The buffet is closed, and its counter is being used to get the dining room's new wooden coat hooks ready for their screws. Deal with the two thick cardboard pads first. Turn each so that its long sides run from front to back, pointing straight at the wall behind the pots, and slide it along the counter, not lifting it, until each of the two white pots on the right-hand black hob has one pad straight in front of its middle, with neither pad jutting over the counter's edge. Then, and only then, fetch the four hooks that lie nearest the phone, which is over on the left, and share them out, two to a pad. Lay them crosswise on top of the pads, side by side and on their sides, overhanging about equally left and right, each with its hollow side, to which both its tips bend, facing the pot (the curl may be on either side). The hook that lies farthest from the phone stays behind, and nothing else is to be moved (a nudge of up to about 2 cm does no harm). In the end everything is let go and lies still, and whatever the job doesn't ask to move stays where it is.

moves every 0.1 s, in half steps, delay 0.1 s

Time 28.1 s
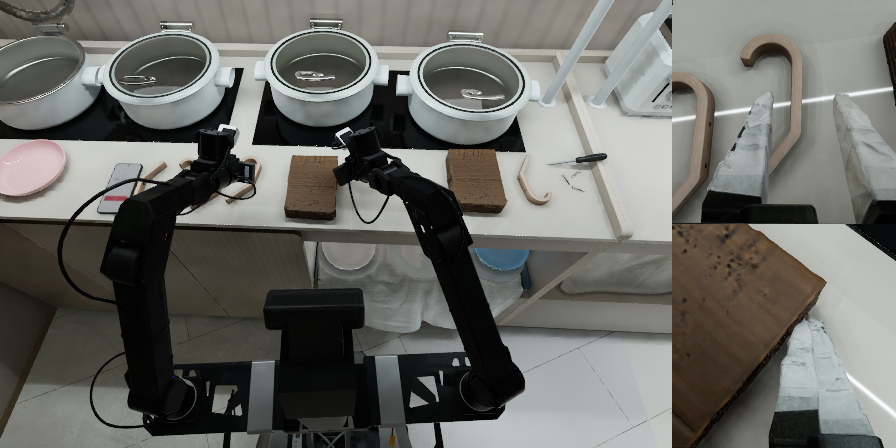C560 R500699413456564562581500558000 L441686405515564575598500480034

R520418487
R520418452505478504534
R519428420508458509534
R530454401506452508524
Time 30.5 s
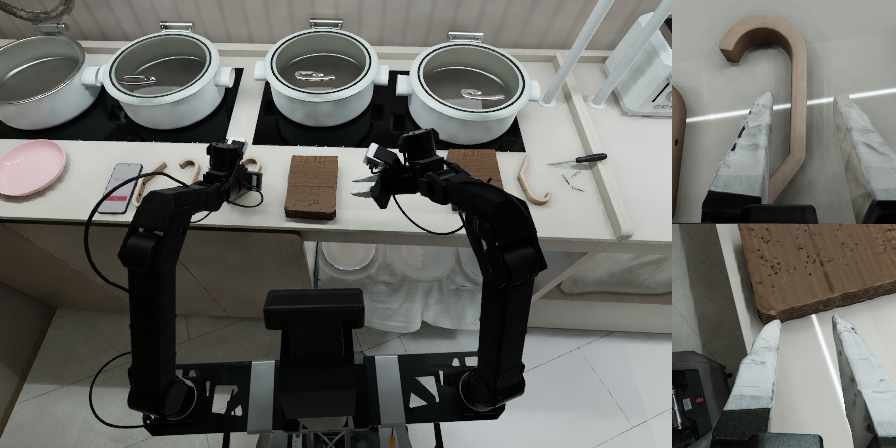C560 R509677379421555529534500594034 L442701409516564575598499480034

L500524500498502501465
L499512498498502501465
L498502499500502500480
L498500499500502500491
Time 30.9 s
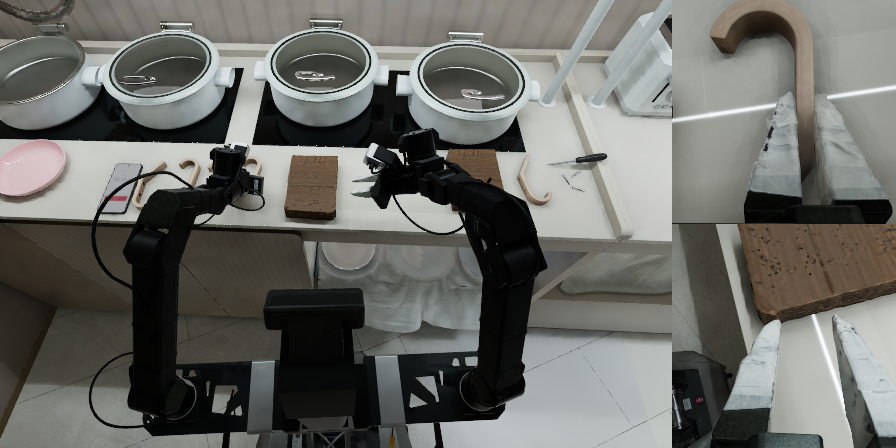C560 R509677379421555529534500594034 L443705409516565575598500480009

L498500499500502500491
L498500499500500500491
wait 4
L497482497
L495464495
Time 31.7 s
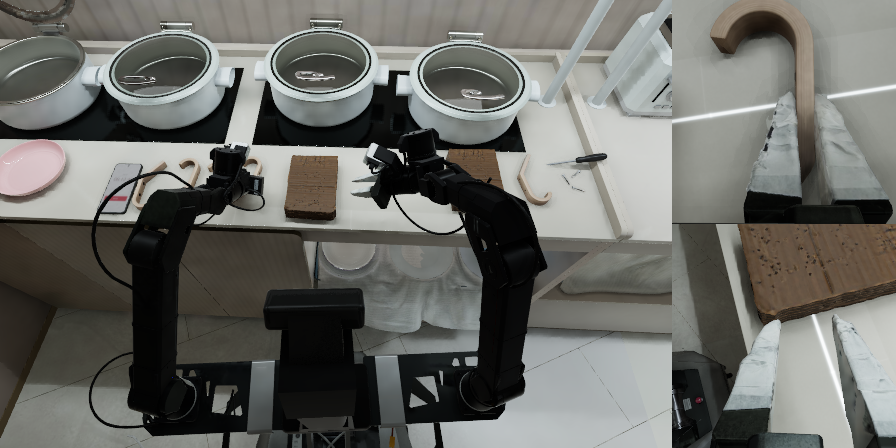C560 R509677379421555529534500594034 L443705409516565574598500479009

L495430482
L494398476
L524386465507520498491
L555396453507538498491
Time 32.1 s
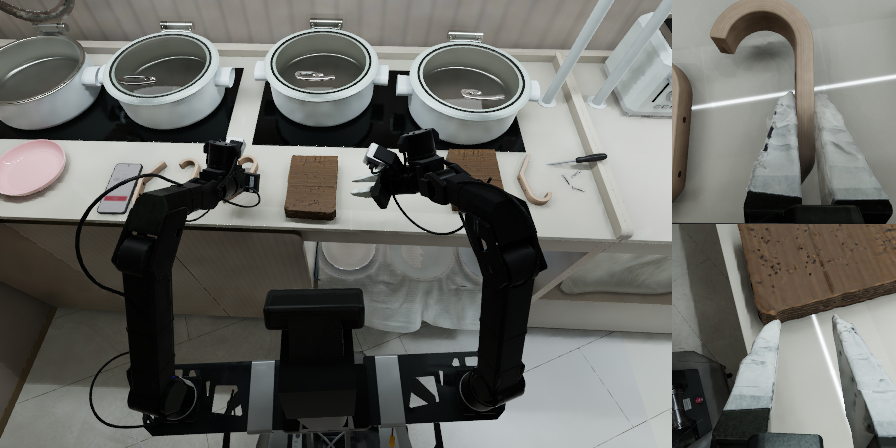C560 R509677379421555529534500594034 L443695405518567572597500477008

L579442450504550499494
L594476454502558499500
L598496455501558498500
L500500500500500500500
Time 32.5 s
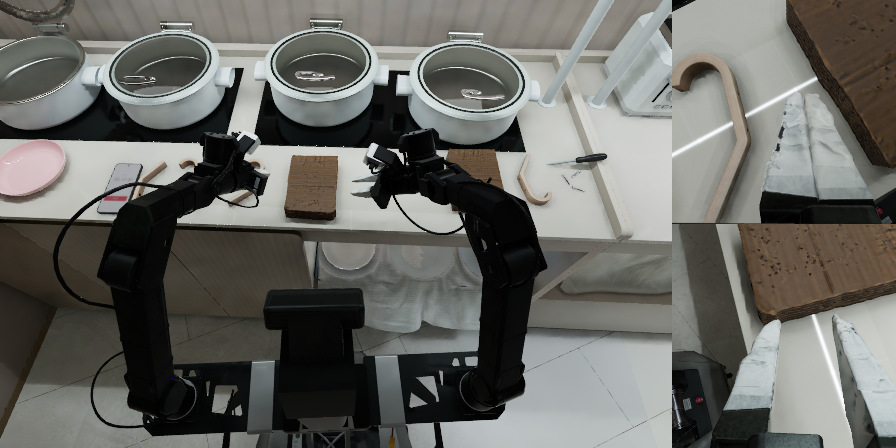C560 R509677379421555529534500594034 L458685395543565563582500443000

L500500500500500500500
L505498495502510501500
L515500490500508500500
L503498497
